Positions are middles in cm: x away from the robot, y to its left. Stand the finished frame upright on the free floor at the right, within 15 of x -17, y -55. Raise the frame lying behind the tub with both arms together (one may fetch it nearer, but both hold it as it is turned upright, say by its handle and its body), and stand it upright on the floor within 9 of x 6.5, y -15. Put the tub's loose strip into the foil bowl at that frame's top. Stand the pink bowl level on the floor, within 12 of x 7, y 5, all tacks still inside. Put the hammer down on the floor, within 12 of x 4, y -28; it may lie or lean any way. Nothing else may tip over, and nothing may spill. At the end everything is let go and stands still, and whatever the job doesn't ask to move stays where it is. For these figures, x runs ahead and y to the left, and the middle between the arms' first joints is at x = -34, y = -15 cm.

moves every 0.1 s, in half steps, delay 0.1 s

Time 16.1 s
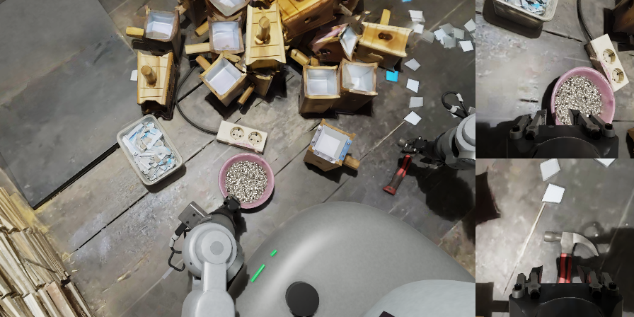C577 R623738304502599512589503454055e662614233 L496732275508592538564466569035e489647156

R511510500497508497500e503500517 L506516500499502496500
R510510499497508497500 L504510501e466488512
R510512501497510497500 L506504503e456484513
R507510499497506497500
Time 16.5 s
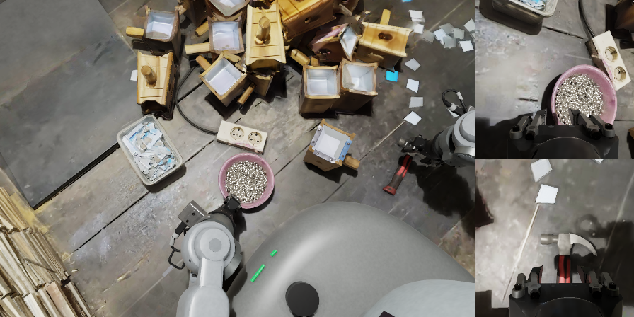C577 R624740304503599510586502449055e661615235 L498734275510592537563465569035e484646157

R507504499
R507502496
R506502497
R506502497
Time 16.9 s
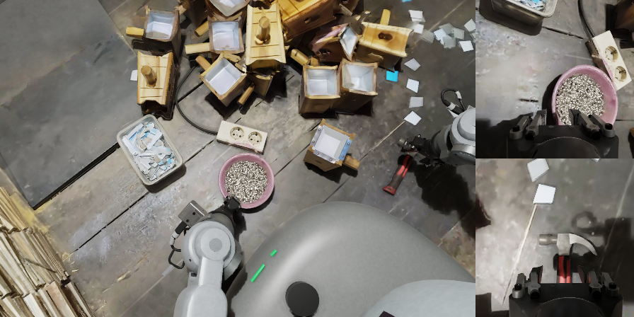C577 R624740304504599509585501447055e660616235 L498734275510592537564466569035e481644158

R506502497
R506502497
R506502497
R506502497
R504500499
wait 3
R504506499
R504512499
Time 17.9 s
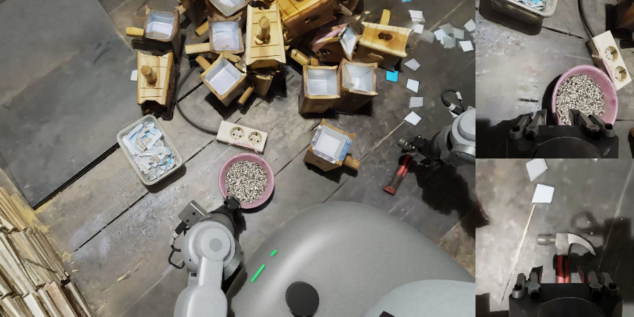C577 R625741304505599509585501447055e660616235 L498734275510592537564466569035e480644158

R504524496500498500500 L497508503e473488513
R503532494 L497516506e466486517
R504536496 L492528506
R503536497499498501500 L496538507
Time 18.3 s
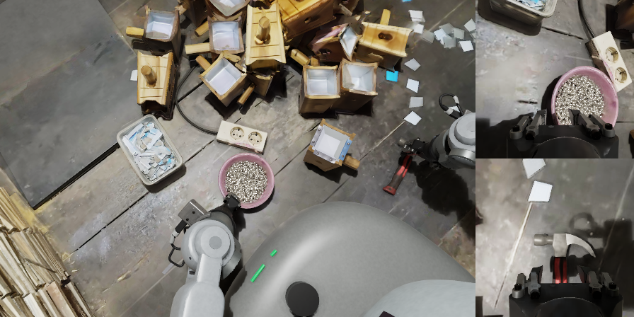C577 R626746303505599509585501448055e659617236 L497737276510592537564465569035e477643161

R501530501 L500538511
R503524500 L502532513e490496530
R500512503 L503522508e483492526
R499504501 L499514504
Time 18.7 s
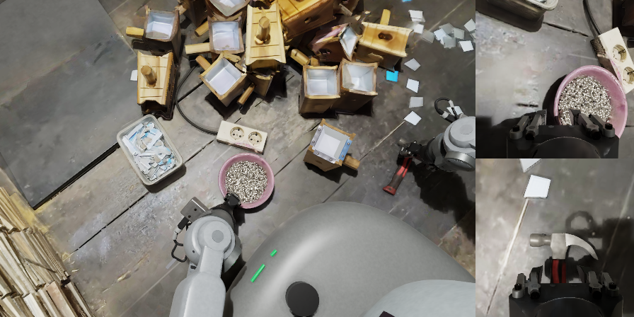C577 R626751303504600509586501449055e658619237 L497743278510592537564465569035e477643164

R497500503500500500460 L500506503499500499466
R497500503500500500460 L501500501499500499466
R499500501500500500460 L501498501500500500477
R500500500500500500474
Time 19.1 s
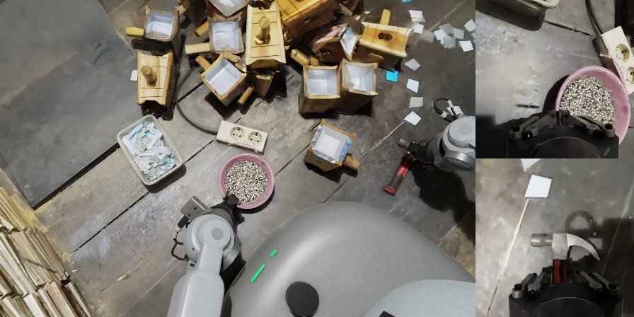C577 R626751303504600509586501449024e658620237 L497744278511592537563465569005e476642166

R500500500500500500477
R500500500500500500477
R500500500500500500477
R500482500 L501490501
R500462500 L501480501
R499426504 L500462503
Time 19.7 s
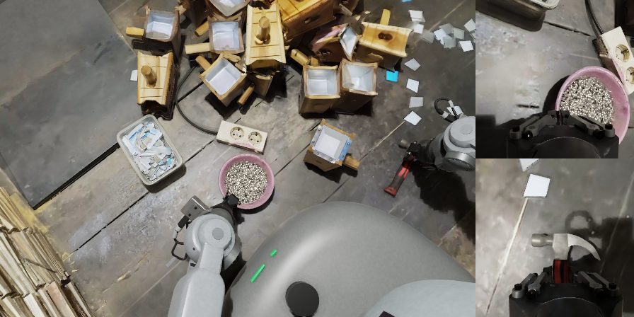C577 R627748302505600508586500448024e660617236 L497742278510593536564466569005e475642165

R496402510e535446490 L501450501e474486495
R493412513e531452494 L503452508e473484499
R493434516 L503460514
R494466509 L504478510
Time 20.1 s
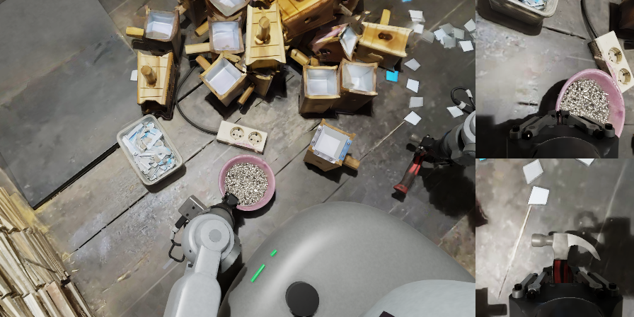C577 R626733302504600508586500448024e664610234 L497735277510593536564466570005e472640164

R497486506 L503488506
R497496503 L500492506
R499498504 L501492507
L501494507
L501494507
L501492507
L501492507
L501492507
L501494507
L501494507
L501494507
L500494506
R490482504500494500490 L500494506
R479466510500490500490 L501494507
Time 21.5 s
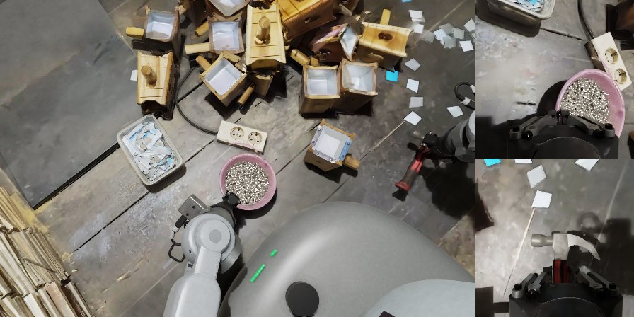C577 R626730303504600509586501450024e665608235 L497734277510593536564466569005e472640164

R466450517503486500490 L501496507
R462442519503482500490 L500496506
R459438519501482501490e519470538 L500494506e483490509
R475462514500488500490e516474535 L500496506e480488509
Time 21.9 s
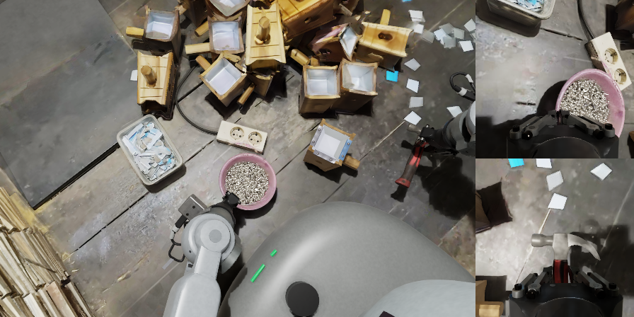C577 R618720306503600510591501459024e667605238 L498734277510593536563466570005e471639164

R472464514501488499490 L497496506
R462456510500484500490 L501496504
R444446515501480501490 L501496504
R468464513500488500490e507480541 L501496504
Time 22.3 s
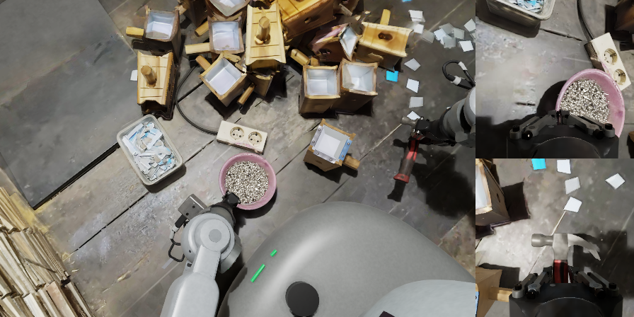C577 R612711309503599510595501469024e669602245 L497734277510593536564466569005e469638165

R456474507501488501490e506484548 L497496497500496500496
R448472505501484499490 L491496489500494500496e490494487
R428468499500480500490 L489498483501492499496e490492482
R452480500500488500490 L494500489
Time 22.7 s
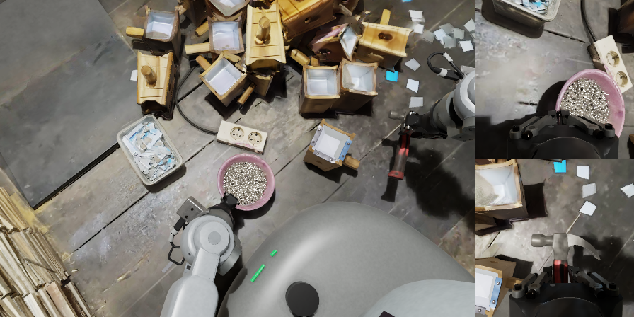C577 R602705310502599510598501478024e669600255 L495734275509593536561466572005e468638163

R452490495500488500490e495494551 L493498482501492499496
R441496489500484500490e489496565 L487496470501486499496
R424492489499480501490 L477500458500482500496
R452496489500486500490 L486498475500488500496
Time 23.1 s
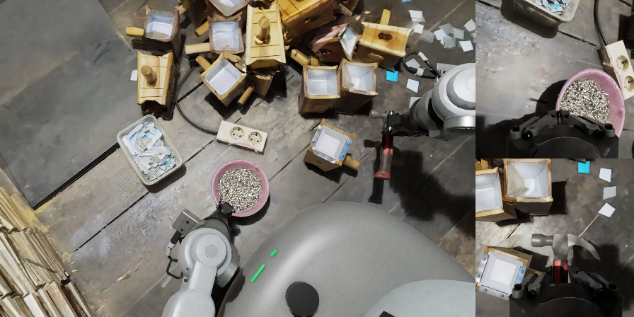C577 R590704309500599510599501487024e666602265 L492734269505593537554466577005e468637157

R452500489500488500490 L490496476501488499496
R439502485499484499490e474504570 L484494470501484499496
R424500486499482501490e464506582 L476500456500482500496
R456502488500486500490 L486498475500488500496e512500467
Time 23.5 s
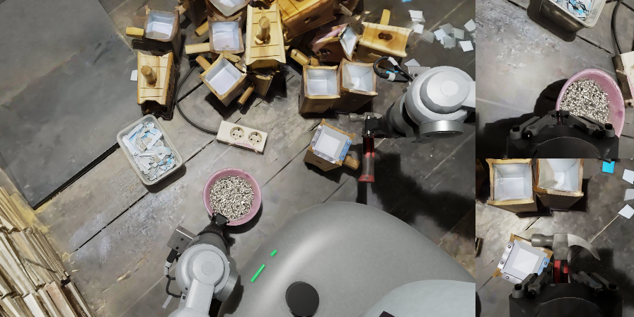C577 R580703308499599511600501495024e662604275 L489734264502593537547466582005e468636151

R456504485499486499490 L486496477501488499496e514502469
R442502485499484499490e459526547 L481494473501484499496
R425502485500482500490e450532551 L474498463500480500496
R456506485499488499490 L484498476500488500496
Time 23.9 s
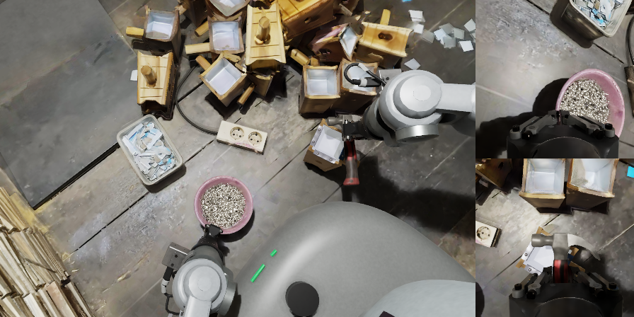C577 R567703306498599511600501508024e654609285 L484734256497593537536467587005e470635143

R455506483500488500490 L484496479503488500496
R442504485500486500490e454534527 L477496475503484500496
R423502481499482501490e439538536 L471500463500480500496
R455506486499488499490 L484498479500488500496
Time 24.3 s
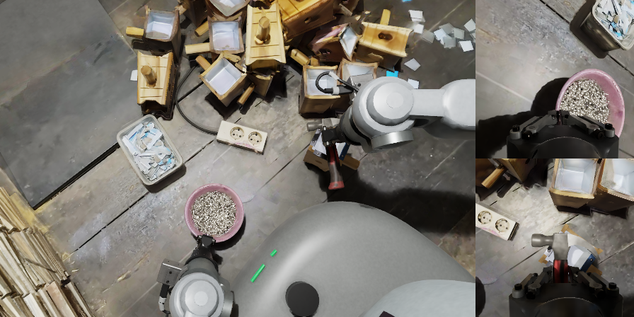C577 R555702304497599511598501518024e645615290 L479734250493593537526466590005e471634138

R452508483499488499490 L483496483501488499496
R439506485499484499490e445528527 L476496479501484499496
R421504481497484503490e434526536 L466498469500480500496
R455506486500488500490 L480498480500488500496e514500480
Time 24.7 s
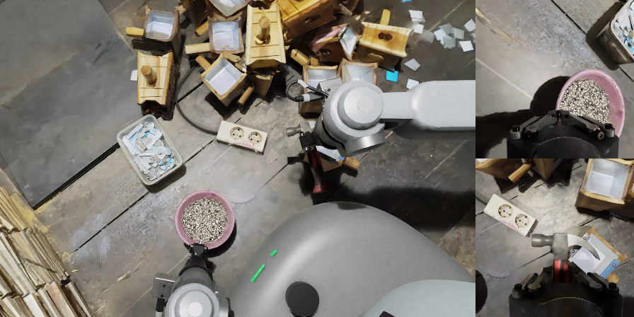C577 R543703303496599510596501527024e635621295 L474734246489593536516466593005e472633134

R456512482499488499490 L481498482501488501496e515500481
R440516481499484499490e439520525 L476498479501484501496
R422518479499482501490e428518530 L470498473500482500496
R456516485500488500490 L477498483500488500496
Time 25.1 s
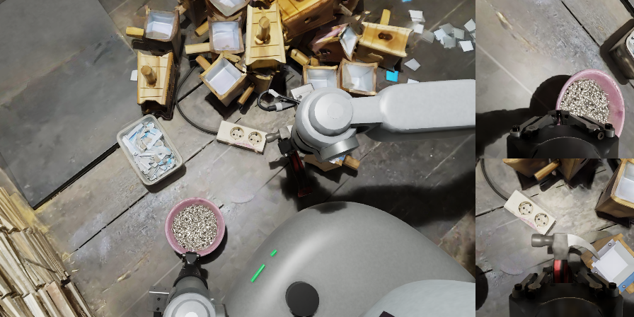C577 R534704300495599510594501535024e626624299 L471734242486593535508466594005e474632130

R463530481499488499490 L477498483500488500496
R455540481500484500490e449508517 L474498478501482499496
R440548475499482501490e439508522 L466498472501480501496
R467532485500488497490 L477498483501488501496
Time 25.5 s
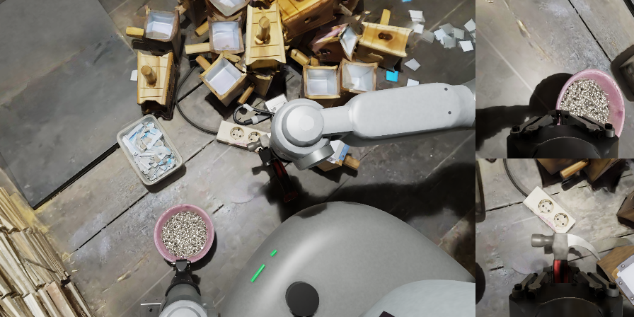C577 R523711297493599509589502546024e615627302 L465734236481593532496466594005e475631127

R477542483500490497490 L482498487500490500496
R472554480500486500490e465506507 L473498482501484501496
R469568475497482500490e458504509 L464500473501480501496e517500483
R483546486499488499490 L479500482500488500496e515500487
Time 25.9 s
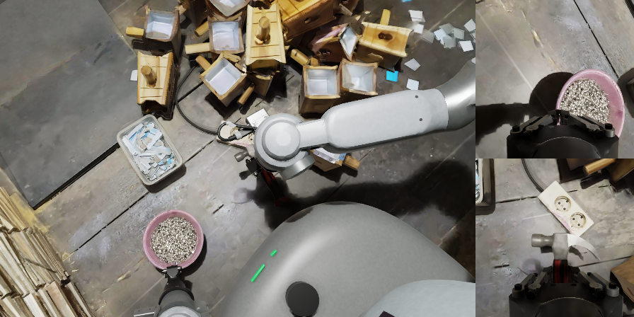C577 R517721294493599508584502555024e608629303 L460734232478593531486466593005e476630125

R489548486500488497490 L477506486500492500496
R480560486500484500490 L473512485501492499496
R479572479500482500490e460508500 L464516476500492500496
R489550486500490500490e469498509 L473512482
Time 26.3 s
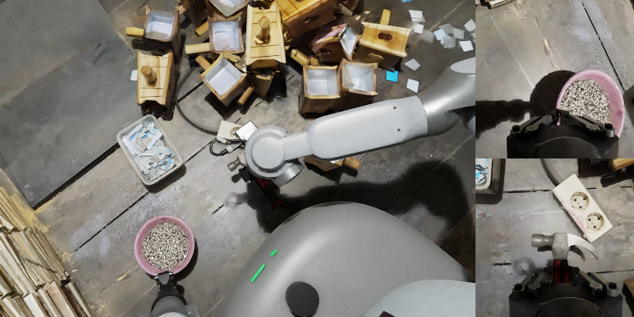C577 R514732292492599507578502563024e603630303 L455736229477593529481466592005e477630123

R493550490501488499490 L482518487
R493564493501484499490 L486526492
R493572487499484499490 L482532487
R496562490499490499490 L490528493
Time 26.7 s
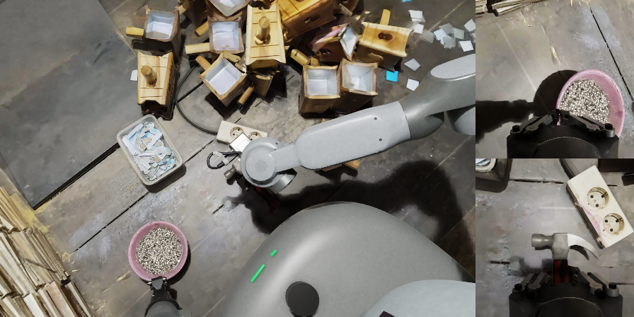C577 R512743290492599506572501570024e597631303 L452741226477593529480466592005e477630123

R497554497501492499490e467502502 L496522499
R497534497500496500532e473494510 L500514500500498500530e513510504
R500518500500498500532 L500508497500498500530e511508500
R501508499500498500527 L503506497500500500524
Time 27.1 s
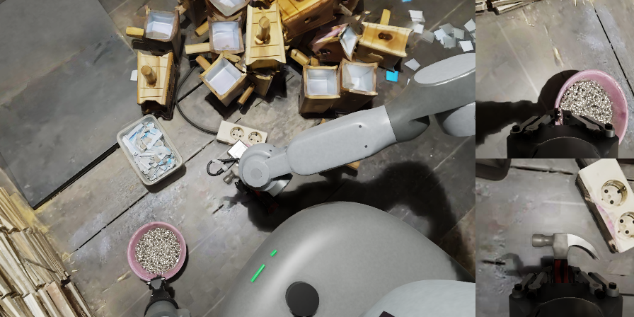C577 R511750290491599506569502572045e593632303 L451743227476592530479465591027e478631124

R503506497501500499510 L501506496500502500507
R500498497500500500507 L504502496
R500492497500500500506 L506498491
R496458504500498500500e500476525 L508474486
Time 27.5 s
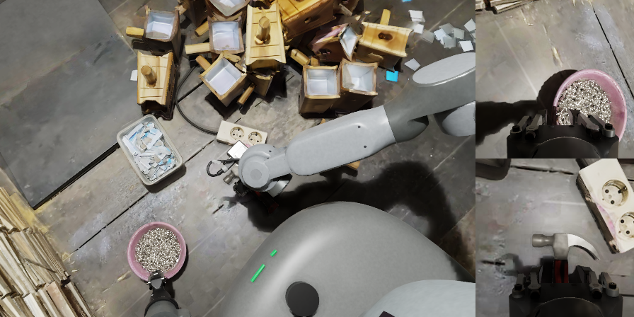C577 R511750290492599507569501572058e593630304 L451742227476592531480464591033e478630122

R487428510501496501500e505464535 L510452482
R473402524506488508500 L510430490
R472398523506482511500 L511420497
R459396536509478514500 L507416507
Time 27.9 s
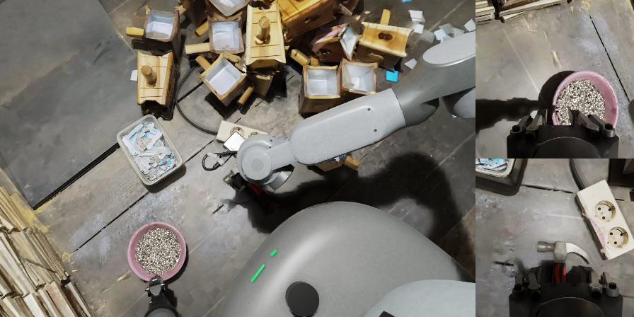C577 R507732294487599508564502577059e595623311 L453730224476592530480465592033e477626118

R451400544510476518500 L506416511e496486487
R445414553510476518500e502438544 L502416516e496492493
R443426561510476515500e492436545 L499416516
R450450563510478513500 L499438510
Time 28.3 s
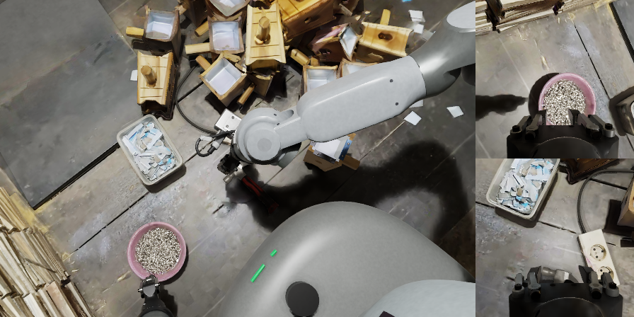C577 R495713305473596512549503587059e596614318 L453713226476593529480466592033e475623116

R458474554507484510500 L496456510
R464484554506486508500 L500470503
R475488537506492506500e480460523 L497480503
R476494541506492506500e476456524 L497492500
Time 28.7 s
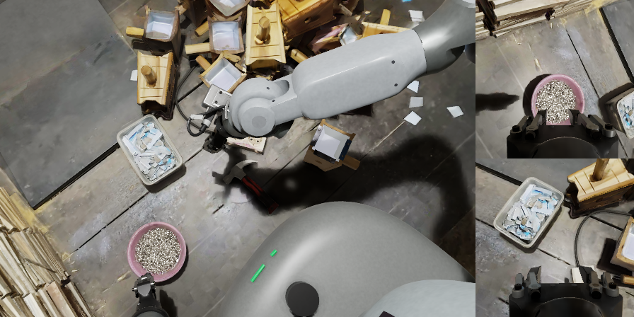C577 R486708315465593513541503591059e594607322 L453706228476592530480465591033e473621116

R469500546506484506500
R465500561507486507500 L499500496
R475500543504492504500
R472504540504490504500e473470513
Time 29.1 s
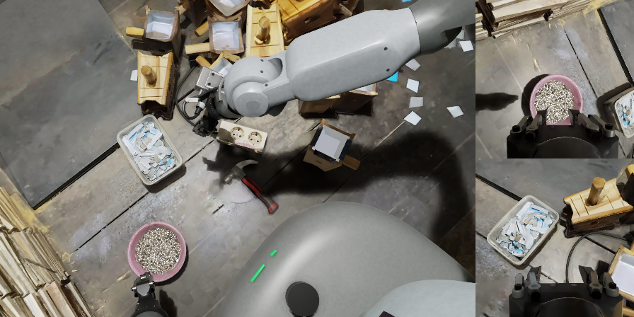C577 R479706324459590513532501595059e590600325 L453706228476592531480465591033e473621116

R461506546506486508500e465464513 L499502496
R460506564509486508500 L499502496
R482512541506490503500
R475510543506490506500
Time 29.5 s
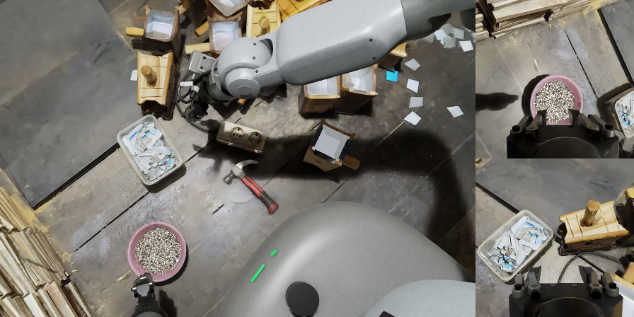C577 R471706333453587512523499597059e585596327 L453706228476592530480465592033e473621116

R461508548506486508500
R458510563506486508500e459486502
R472508545506492506500e467486502
R478510543507492504500
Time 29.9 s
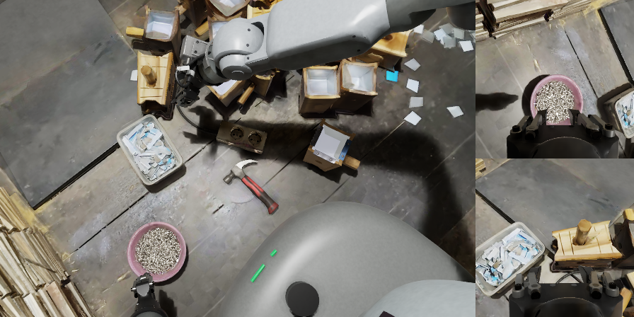C577 R463706343446583511515497599059e579595327 L453706228476592530480465592033e473621116

R473512536504488504500
R472508545506490506500
R476506538506492506500
R483508526503494503500
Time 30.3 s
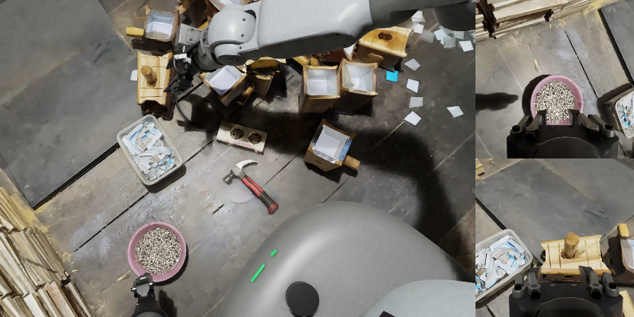C577 R458707349442581509508495600059e575594326 L453706228476592530480465592033e473621116

R490508516
R492506514501496501500
R490506513
R493506516503496500500
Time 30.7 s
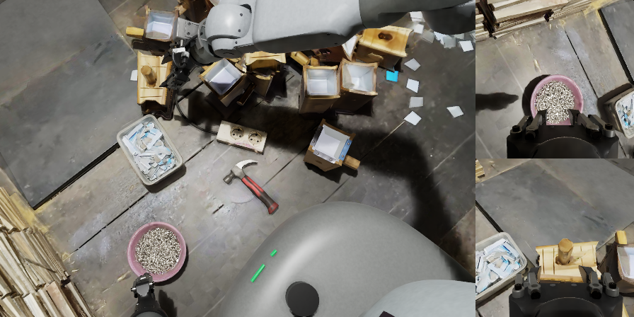C577 R455708353440580508505494600059e572595326 L453706228476592530480465592033e473621116

R492506511503496503500
R492504511
R494508511501496501500
R494506506
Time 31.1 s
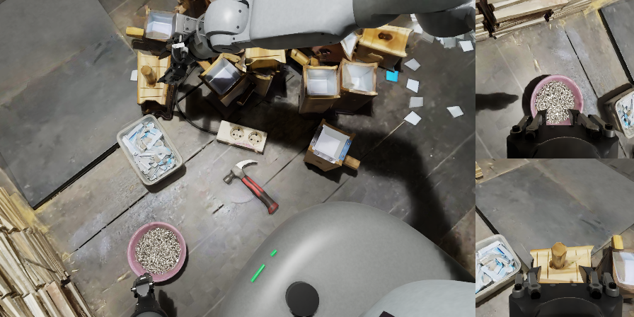C577 R453708355438578508503493600059e570596325 L453706228476592530480465592033e473621116

R501508501
R503506497
R503506497
R503506497
R503506497
R503506497
R503506497
R503506497
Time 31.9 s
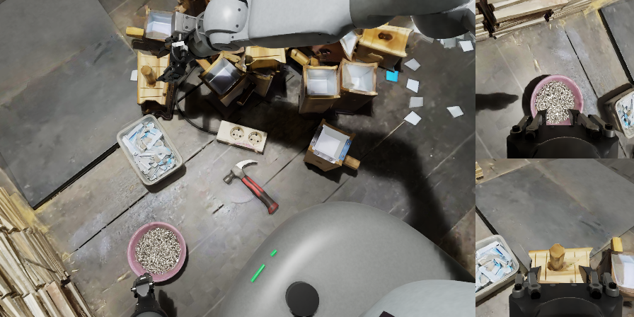C577 R453708356438578508502492600059e569596325 L453706228476592530480465592033e473621116

hold
hold
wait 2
R494506500
R490512499500502500500
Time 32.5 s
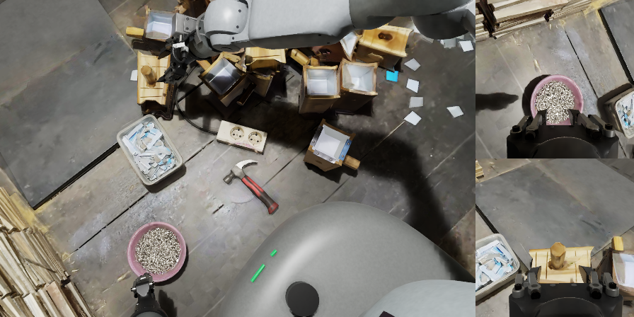C577 R453709356438578507502492600059e568596324 L453706228476592530480465592033e473621116

R480522497500504500500
R473530499500506500500
R469530500
R470530502
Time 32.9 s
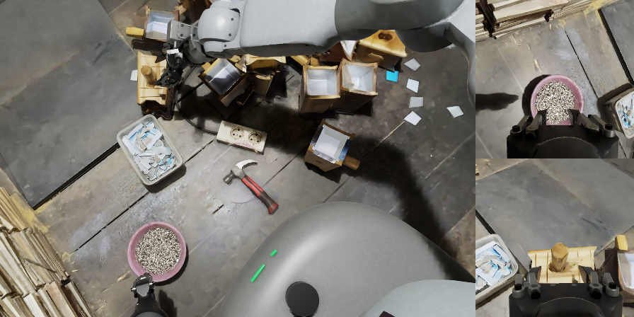C577 R449715355439579509505492600059e562601320 L453706228476592530480465592033e473621116

R473528504
R475528506
R480520506
R487514504
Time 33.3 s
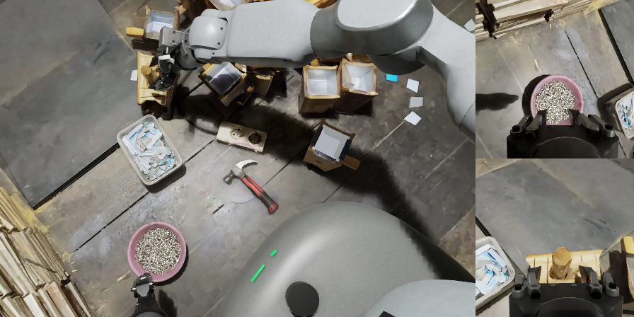C577 R444720356439579509505492600059e556605316 L453706228476592530480465592033e473621116

R494506503500502500460
R499502501500502500460
R499500501500502500460
R499500501500500500469
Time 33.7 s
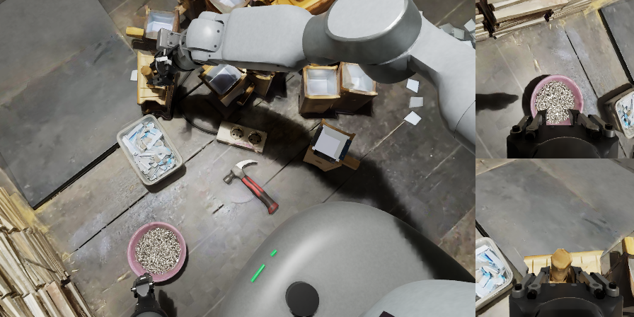C577 R444721356439579510506492600028e553607314 L453706228476592530480465592033e473621116

R499500499500500500473
R499500499500500500473
R499500499500500500473
R500484500
R500468500
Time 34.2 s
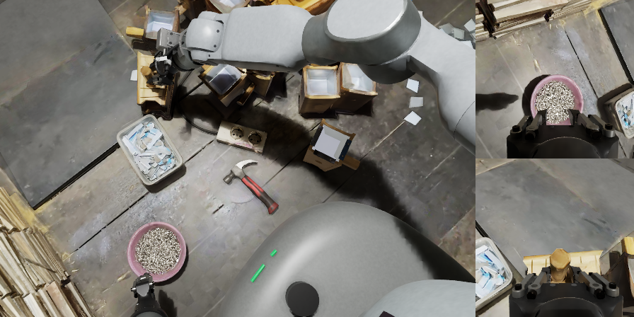C577 R444721356439579510506492600028e555605315 L453706228476592530480465592033e473621116

R497436506
R494412511
R494400511e548458539
R497400509e548462534
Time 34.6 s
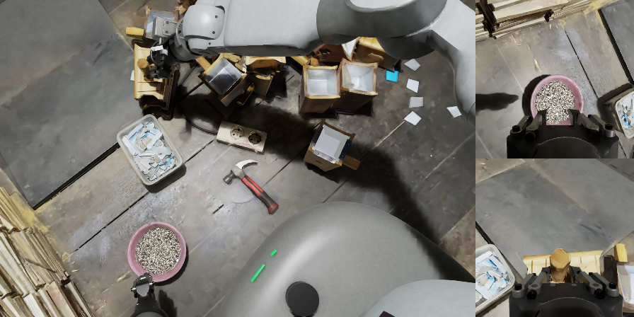C577 R445707357440580510505491600028e560598321 L453706228476592530480465592033e473621116

R494414506
R492424509
R494458503
R497480503
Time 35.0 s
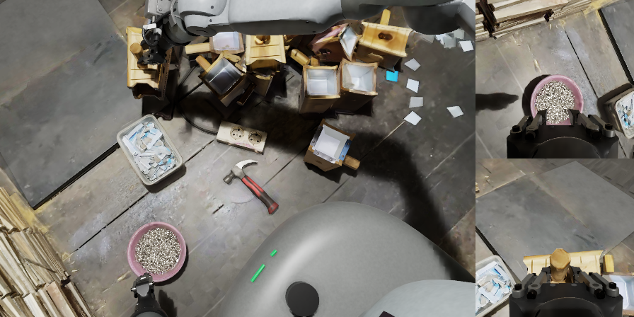C577 R444695358439579510505492600028e566593325 L453706228476592530480465592033e473621116

R497490503
R497490503
R494490503
R494492503
R496492504
R494492503
R494492503
R494492503
R496492504
R496492504
R494492503
R496492501
R496492501
R497488492500494500490
R500484480500488500490
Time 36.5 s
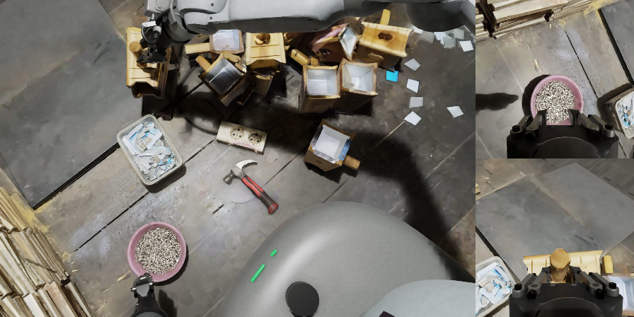C577 R444694357439579508504492600028e566591325 L453706228476592530480465592033e473621116

R507476462500476497490
R512474448501468496490
R514472446501464496490
R517476443501462496490
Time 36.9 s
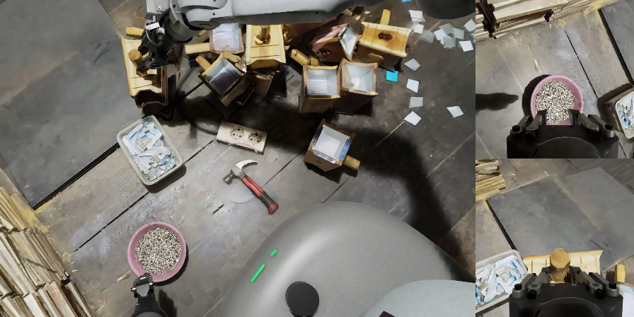C577 R446690349441580498486492599028e567587327 L453706228476592530480465592033e473621116

R522478446503462494490
R524480447503462494490
R525482449503462494490
R526484450503464494490
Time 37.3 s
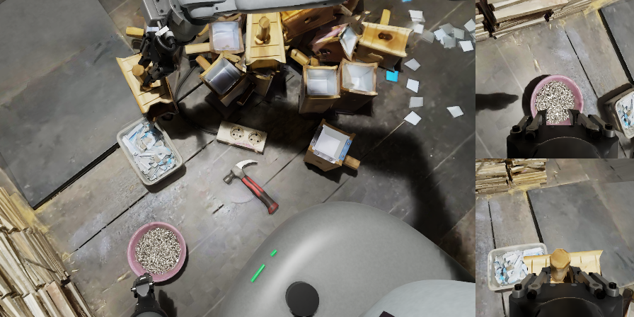C577 R450686336448583482456492589028e568581328 L453706228476592530480465592033e473621116

R528486452503464494490
R531488452503462497490
R534492454504462496490e503490503 L506498511500500494507
R535494456504462496490 L513496521501500490507
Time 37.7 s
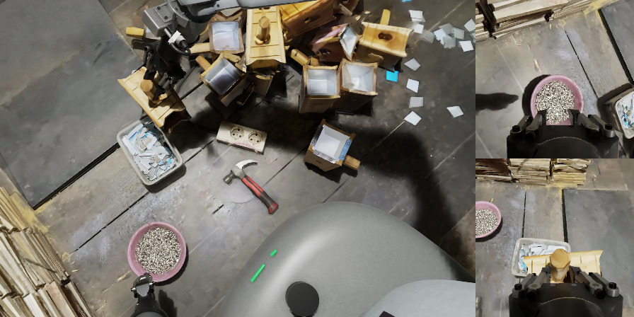C577 R457685326458586471433492574028e567576329 L454706228478593529480466592035e473622117

R532494459503464497490 L522490546507500484505
R536496460503464497490 L532490559508500477500
R541500461506462497490 L532488568511500474500
R544502461506462497490 L530490566511498474500
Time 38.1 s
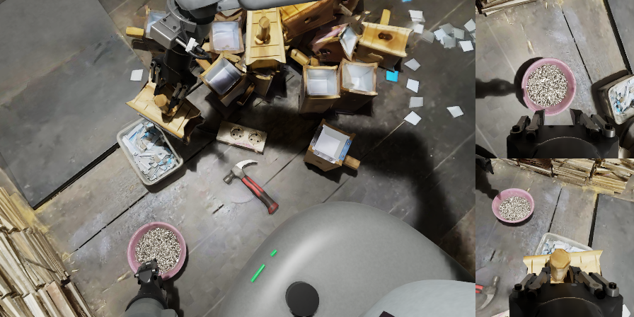C577 R464684318469588463416492553028e567574329 L460704238492594534474465590040e473626122

R546504464504462499490 L530490563508498474500
R546506467504462499490e507502501 L532488565508500474500
R551508471506464497490e510504501 L530488566511500474500e513534547
R549508470504464499490 L533490566511500474500e515534548
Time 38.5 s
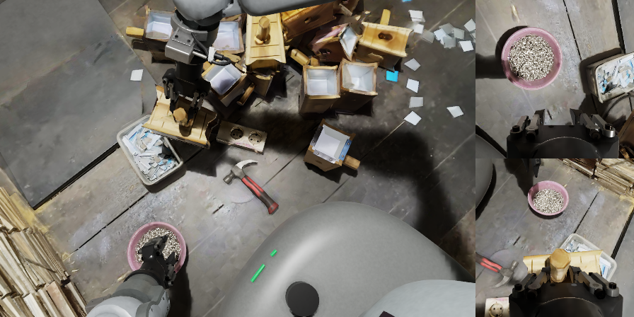C577 R474686312481590460404492528028e568573329 L467702251509591540467464588040e474632131

R554512471504462499490 L534490565510500473500
R556514477504462499490 L532490565508500474500
R559516480506464500490 L530492563508498474500
R562518483506464500490 L534492565510498473500
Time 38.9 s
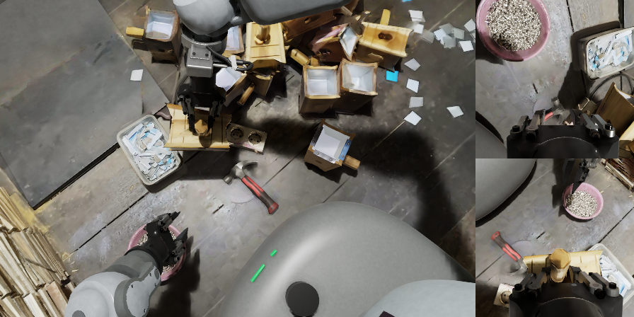C577 R485689307493591460400492500028e569573330 L475700264526585546460466585040e476638141

R564522484504462501490 L533494563510500473500
R561522487504464501490e524512504 L532496562508500474500
R540514491503480500490e520512503 L517498539504500484500e524522541
R531510491500484500490 L517502531504500487500e530522535
